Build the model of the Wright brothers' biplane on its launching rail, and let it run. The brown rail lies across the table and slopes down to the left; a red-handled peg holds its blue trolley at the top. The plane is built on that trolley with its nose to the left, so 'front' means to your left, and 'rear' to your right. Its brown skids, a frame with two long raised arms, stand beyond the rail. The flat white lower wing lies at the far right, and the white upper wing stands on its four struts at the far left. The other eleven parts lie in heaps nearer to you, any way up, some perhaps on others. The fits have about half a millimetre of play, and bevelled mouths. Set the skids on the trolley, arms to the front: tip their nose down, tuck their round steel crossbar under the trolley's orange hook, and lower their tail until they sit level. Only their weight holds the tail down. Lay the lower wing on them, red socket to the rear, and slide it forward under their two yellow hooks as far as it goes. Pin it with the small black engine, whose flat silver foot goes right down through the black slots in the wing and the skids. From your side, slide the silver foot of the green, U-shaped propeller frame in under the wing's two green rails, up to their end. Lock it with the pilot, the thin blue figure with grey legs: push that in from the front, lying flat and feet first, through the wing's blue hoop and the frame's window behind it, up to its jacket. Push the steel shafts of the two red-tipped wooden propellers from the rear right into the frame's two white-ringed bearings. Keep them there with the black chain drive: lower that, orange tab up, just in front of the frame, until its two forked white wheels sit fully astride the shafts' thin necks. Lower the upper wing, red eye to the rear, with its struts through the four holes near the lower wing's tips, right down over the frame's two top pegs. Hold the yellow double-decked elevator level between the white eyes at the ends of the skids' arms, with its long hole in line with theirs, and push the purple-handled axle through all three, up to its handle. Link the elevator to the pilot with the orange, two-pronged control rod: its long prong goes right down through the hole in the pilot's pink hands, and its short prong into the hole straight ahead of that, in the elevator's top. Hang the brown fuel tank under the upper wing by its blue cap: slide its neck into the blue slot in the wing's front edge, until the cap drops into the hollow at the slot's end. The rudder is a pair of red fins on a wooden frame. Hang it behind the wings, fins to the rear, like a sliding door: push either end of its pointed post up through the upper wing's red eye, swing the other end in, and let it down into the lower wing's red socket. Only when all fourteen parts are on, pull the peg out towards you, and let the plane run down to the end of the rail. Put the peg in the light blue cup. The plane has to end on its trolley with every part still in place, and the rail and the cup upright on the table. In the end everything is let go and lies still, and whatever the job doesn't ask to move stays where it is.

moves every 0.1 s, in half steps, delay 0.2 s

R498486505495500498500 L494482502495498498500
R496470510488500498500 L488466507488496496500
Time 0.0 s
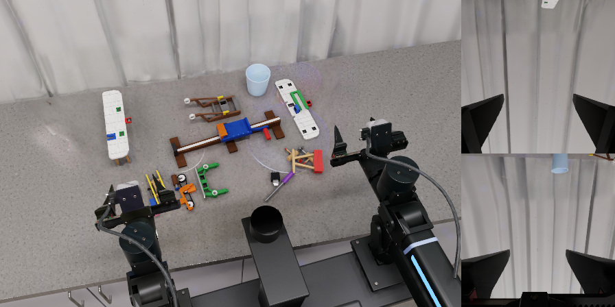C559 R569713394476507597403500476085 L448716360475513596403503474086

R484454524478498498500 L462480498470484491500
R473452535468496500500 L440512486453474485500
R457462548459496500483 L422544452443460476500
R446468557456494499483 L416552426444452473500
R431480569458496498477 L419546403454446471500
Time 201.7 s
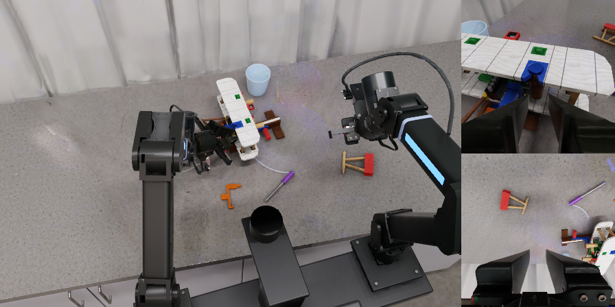C559 R574729396494591541401500483024 L504765422575545548553502415024

L437468468523508534500
L435476468534514557500
L437490472537522575500
L438502471535526581500
L440512469530530583495
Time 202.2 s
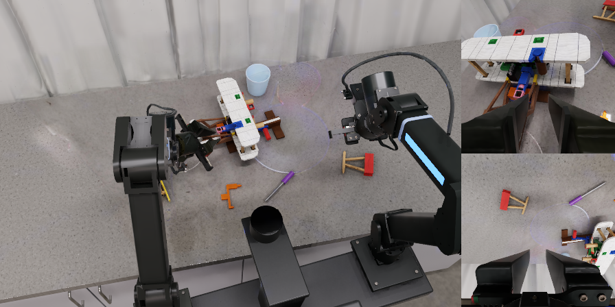C559 R574729396494591541401500483024 L491758416566555552545527415024

L439514467525534583495
L440516464518538581495
L439516462514542581500
L438518459509546581500
L437516457505550580500
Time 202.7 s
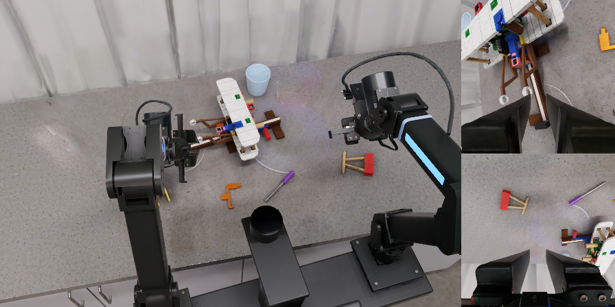C559 R574729396494591541401500483024 L478760408539577551495557418018

L437518457500554578500
L435516458494556576500
L435520458488556572500
L435520458483556570500
L441530468483550559500
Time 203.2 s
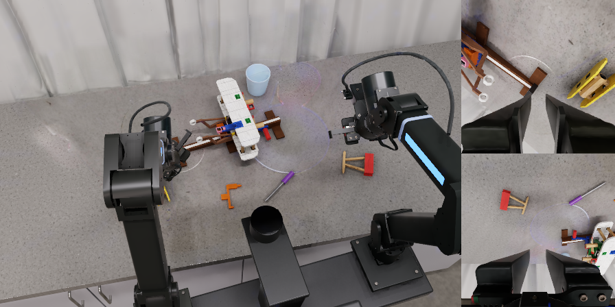C559 R574729396494591541401500483024 L465764398509591541434536434018

L446540479482544551500
L465548495488528529500
L477546512497512514500
L489524520504504505500
L493504516
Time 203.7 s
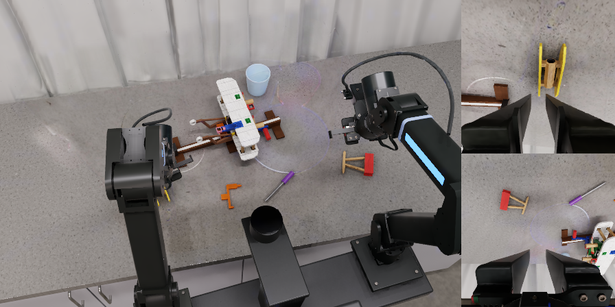C559 R574729396494591541401500483024 L454774391488595530409501459018

L496494510
L496496506
L495498504
L495496504
L495498504
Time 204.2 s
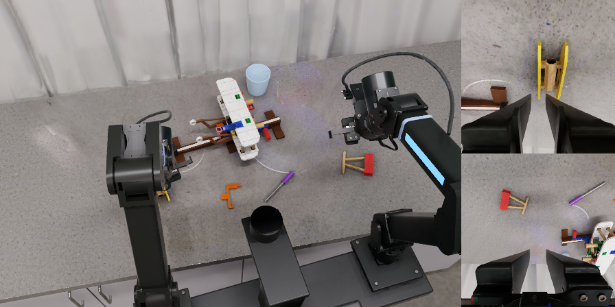C559 R574729396494591541401500483024 L454776393488594531408501460018

L497498503
hold
hold
hold
hold
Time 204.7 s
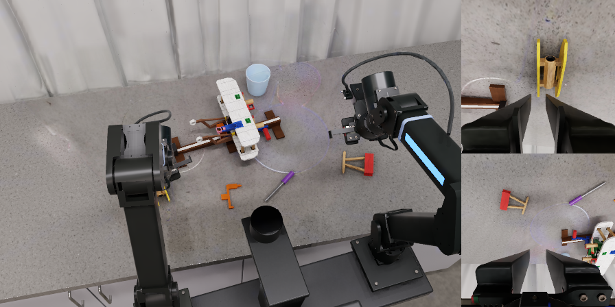C559 R574729396494591541401500483024 L453776393487594532408501460018

L499510503
L497522508499498498500
L495530509
L497530508
L499526509
L501524508
L502514504
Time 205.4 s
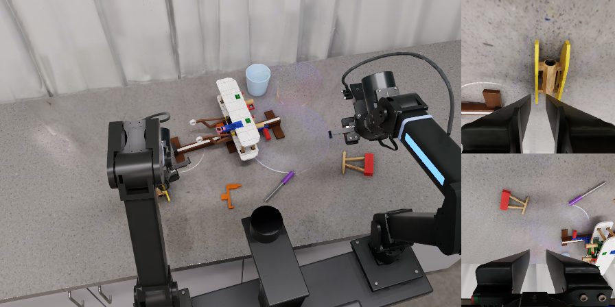C559 R574729396494591541401500483024 L452781395486594531409500459018

L503506501
hold
L502502499
L504504498499500498483
L504504498499500498483
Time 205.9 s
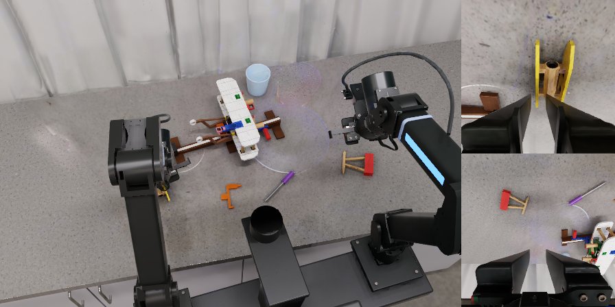C559 R574729396494591541401500483024 L452783396486594532409501459018

L504502498500500500495
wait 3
L502488499
L502474499
L501456497
L500444500
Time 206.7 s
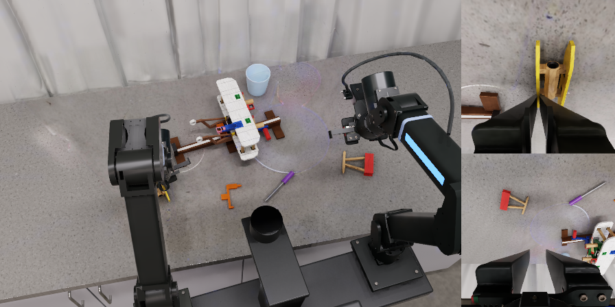C559 R574729396494591541401500483024 L452782396486594531409501459003

L499462498
L500484500
L500494500
L499494503
L499494503
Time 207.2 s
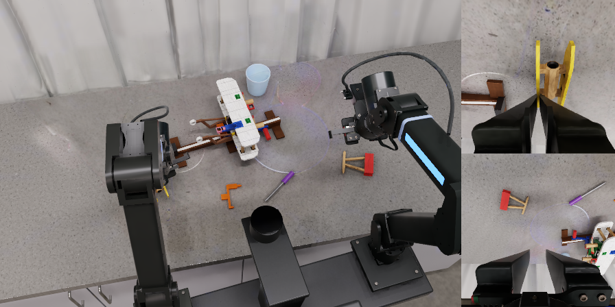C559 R574729396494591541401500483024 L452776395487594531409500459003

L499494503
L499494503
L499494503
L499496503
hold
hold
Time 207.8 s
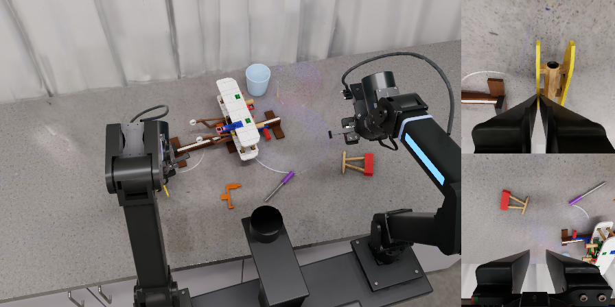C559 R574729396494591541401500483024 L452775396487594531409501459003

hold
L504496509509494490498
L508494520517488478498
L514486540532480461498
L519480553540474451498
L522466569547474442498
L521456578550476436498
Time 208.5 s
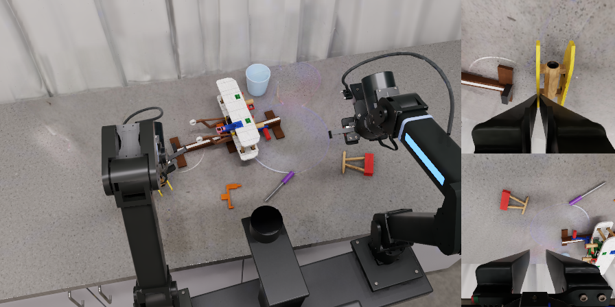C559 R574729396494591541401500483024 L454773400498591542415520452003

L516450580549484430498
L514446576548490428498
L511438573548500428498
L509432570550508427498
L506444552545522432498
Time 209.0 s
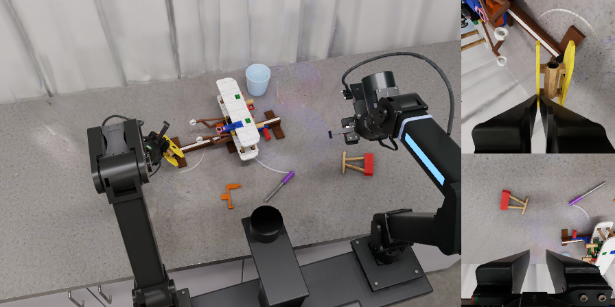C559 R574729396494591541401500483024 L456763418529561574449575458003

L506456534542534435498
L509490507534546447498
L516518487528552458498
L537542479517546473498
L554550478511538485498
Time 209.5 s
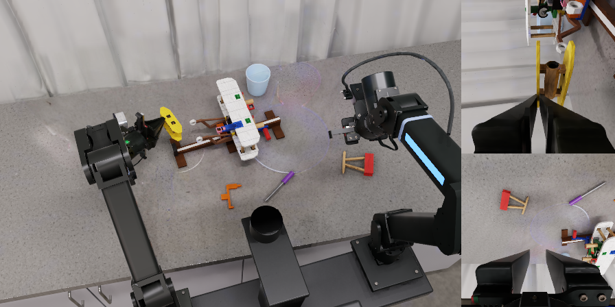C559 R574729396494591541401500483024 L456756429563512577491599492003

L559530491506524493498
L556512501503512497498
L532502504
L511506500
L498510496
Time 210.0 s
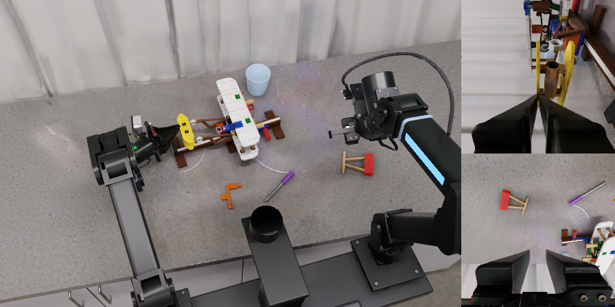C559 R574729396494591541401500483024 L467762428579499562501600500003

L498508496
L500508496
L500508496
L500508496
L499506498
hold
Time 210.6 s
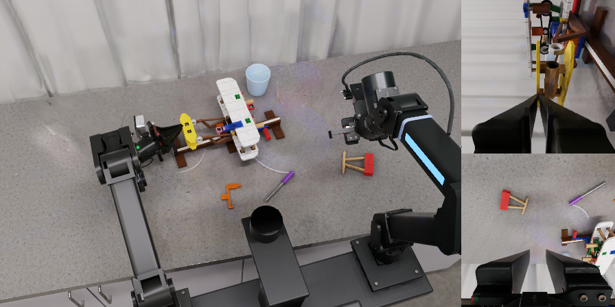C559 R574729396494591541401500483024 L468762428579499562501600500003

hold
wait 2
L504502498497498503507
L508502499496498506500
L512498504
L516492508
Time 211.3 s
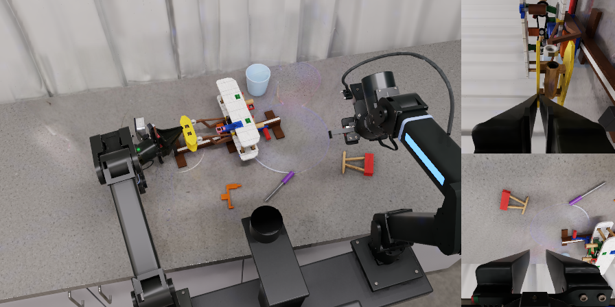C559 R574729396494591541401500483024 L468764427578501562500600499004

L513494505
L510494504
L513494505
L513492505
L512492504
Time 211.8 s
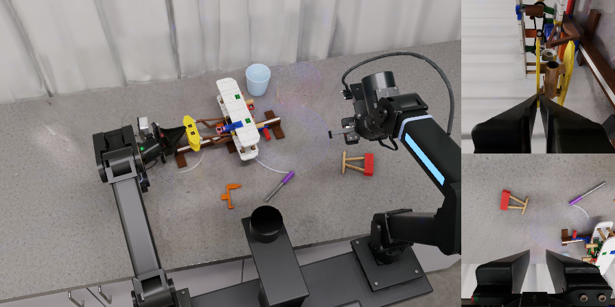C559 R574729396494591541401500483024 L470764428578503563498600498004

L508492503
L508492503
L509492505
L508492503
L505492502
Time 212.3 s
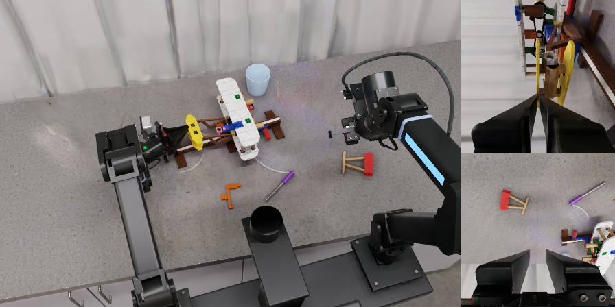C559 R574729396494591541401500483024 L472764428578503563498600498004

L503492503
L503492503
L503492503
L501494502
L501496502
hold
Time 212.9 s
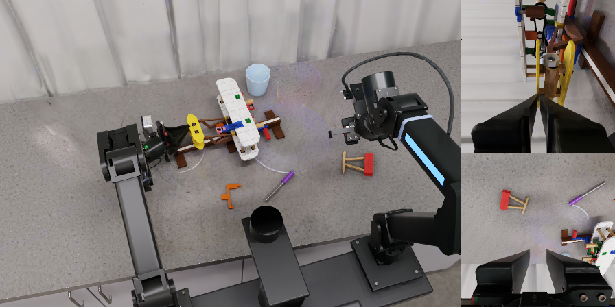C559 R574729396494591541401500483024 L473764429578503563498600498004

hold
L500498500
L502498499501498502500
L501498497
L503498497
L501502497
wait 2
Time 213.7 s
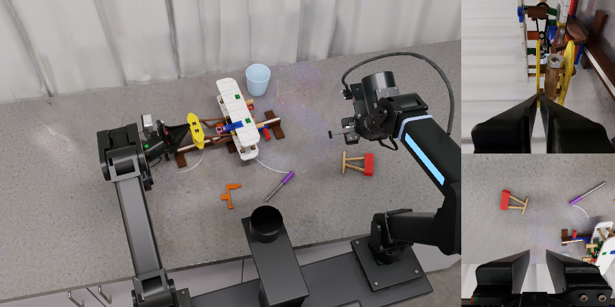C559 R574729396494591541401500483024 L473763429577503563497600499004

hold
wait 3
R493506505498484494500
R487512510495470489500
R476520516494448481500
R469522519495434476500
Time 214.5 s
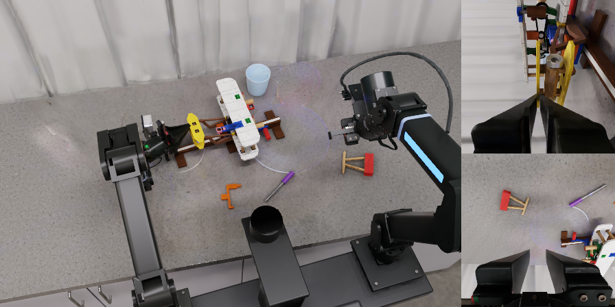C559 R573730396494592539402502479024 L473763429577503564497600499004

R463530521494424474500
R463534521492418475500
R463536520492416475500
R460538519493414477500
R459544515493412477500
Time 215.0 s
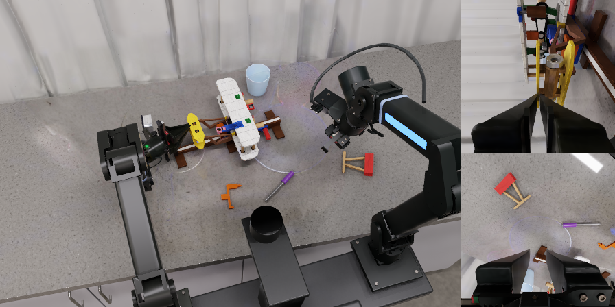C559 R566738400493596527430515431024 L473763429577503564497600499004

R458548513492412480500
R459552510491412482500
R458554509491412482500
R458560502489412485500
R459564500489412485500
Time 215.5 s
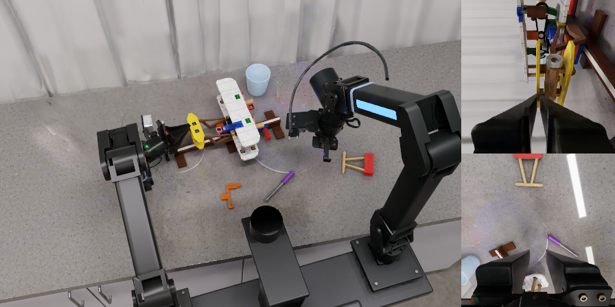C559 R557750403495599515492515401024 L473763429577503564497600499004

R460572497488412487500
R461578494487412490500
R468584491488428492500
R474586489489440494500
R486572493495466498500
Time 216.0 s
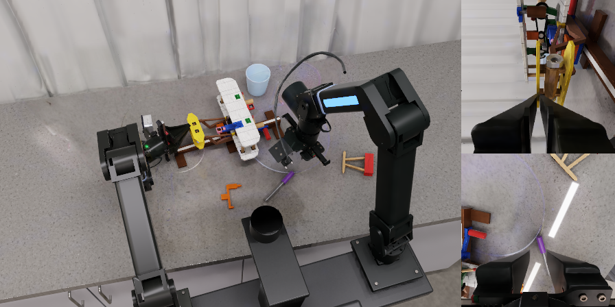C559 R547767403499600504557504418024 L473763429577503564497600499004

R496558495497484499500
R500534496
R501516491
R503506490
R504506490
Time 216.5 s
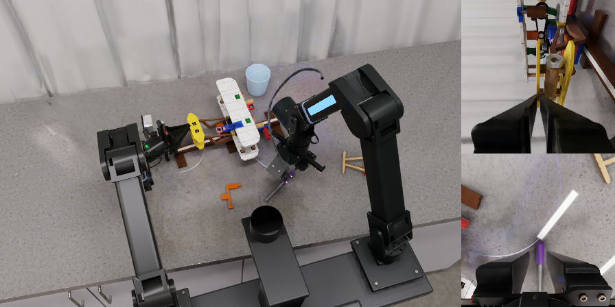C559 R545780403500600503572502431024 L473763429577503564497600499004

R504504490
R504504490
R504504490
R503504490
R500502496
hold
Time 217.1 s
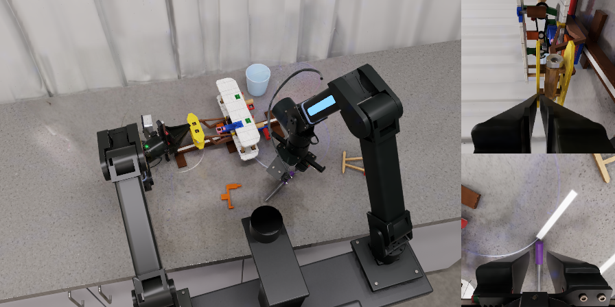C559 R545780403501600502572501431024 L473763429577503564497600499004

hold
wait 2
R497512499
R495524498499498503500
R495532498
R496532500
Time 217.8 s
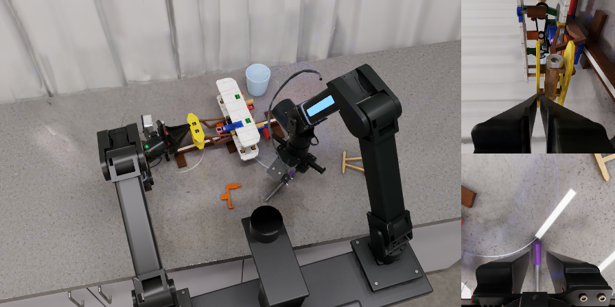C559 R545782402501600500572500431024 L473763429577503564497600499004

R498528501
R498524501
R498514501
R498506501
hold
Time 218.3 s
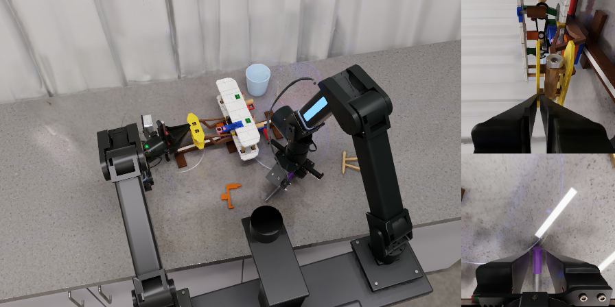C559 R545788401500600500573500431024 L473763429577503564497600499004

hold
R500500500502500499477
R500500500500500500477
R500500500499500498488
R500500500499500498488
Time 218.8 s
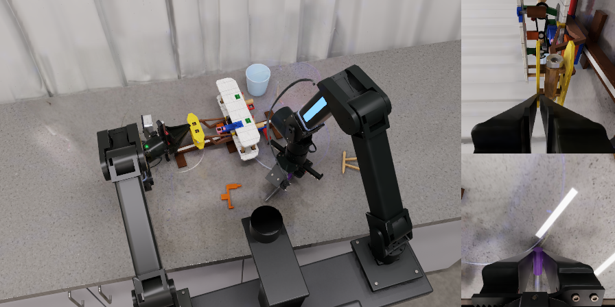C559 R544789402500600500573501432014 L473763429577503564497600499004

R500500500500500500488
R503486501
R503472501
R503456501
R502448499
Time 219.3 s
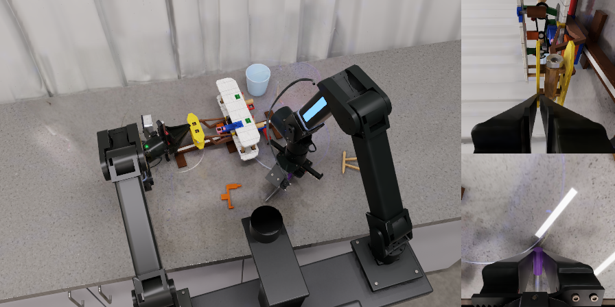C559 R544787402500600500573501432014 L473763429577503564497600499004

R502464499
R502486499
hold
hold
hold
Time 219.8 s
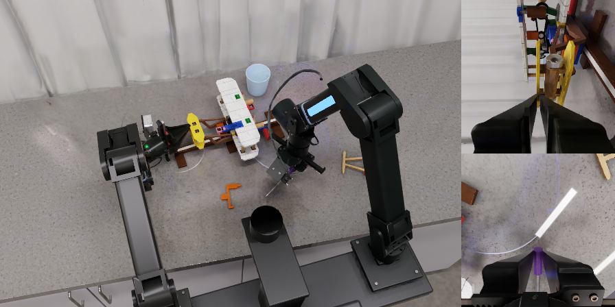C559 R544780401500600500573500432014 L473763429577503564497600499004

R485484500501518502490
R469470498502534506490
R448454493502558510490
R434448486499576513490
R424448479495588515490
R422452474492594516490
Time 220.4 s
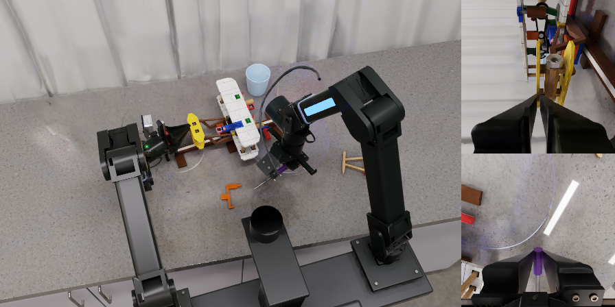C559 R538775401497600502555503417014 L473763429577503564497600499004

R422458469489596515490
R423462471487598516490
R422468469485598515490
R420474468482598514490
R419482466479596513490
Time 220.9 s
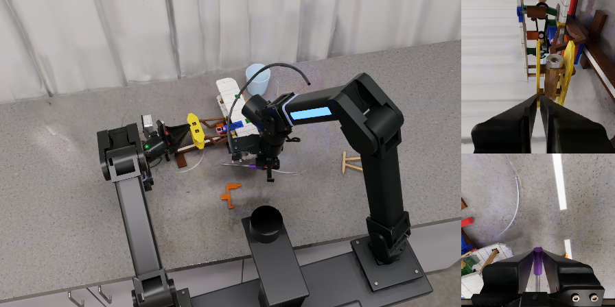C559 R521765393488599500488499401014 L473763429577503564497600499004

R419492466477596512490
R421504470475594508490
R418510473474594506490
R420520490478582505490
R422526506480572504490
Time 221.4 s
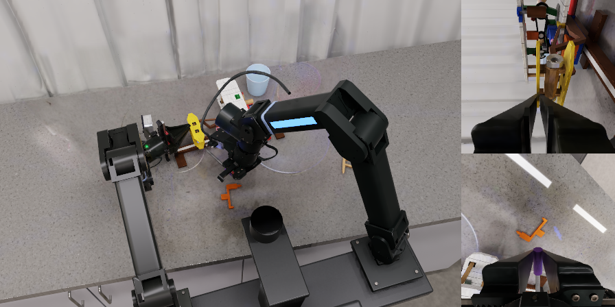C559 R502763384480598495426481435014 L473763429577503564497600499004

R445524534490546502490
R465518547496522502490
R485508537502508499490
R495502519
R497500508
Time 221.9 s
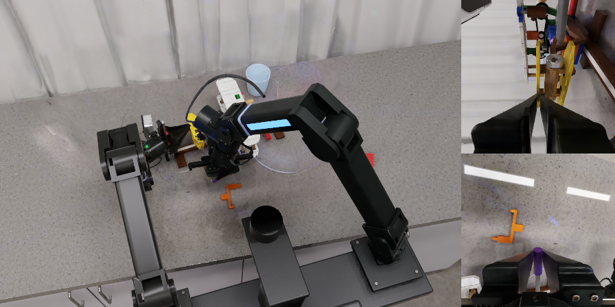C559 R489768387476597491408475470014 L473763429577503564497600499004

R497500508
R497502508
R497502508
R496500506
R496500506
R498500505
hold
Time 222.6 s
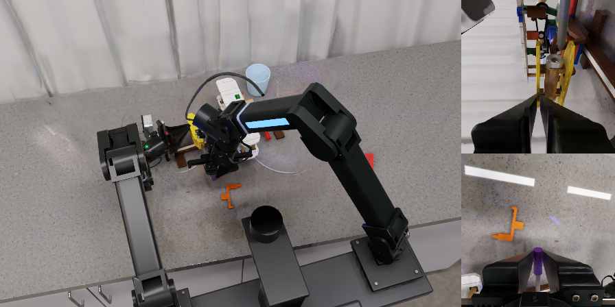C559 R489768388477597492408475471014 L473763429577503564497600499004

hold
hold
R502500504499498503507
R502500506
R500500511
R497500510
